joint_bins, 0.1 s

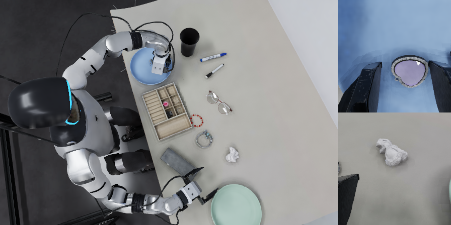R joints -9 -35 -16 16 19 6 39, 373 -282 88, 94 29 -21, 32 -94 13, 83. L joints -74 52 -89 55 -5 -32 -70, 330 246 19, -1 -2 -100, -89 46 0, 38. Camera 241 -213 913, 7 25 -97, 97 -26 0

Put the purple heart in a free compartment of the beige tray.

128 128 128 128 128 128 128 255 128 128 128 128 128 128 128 73
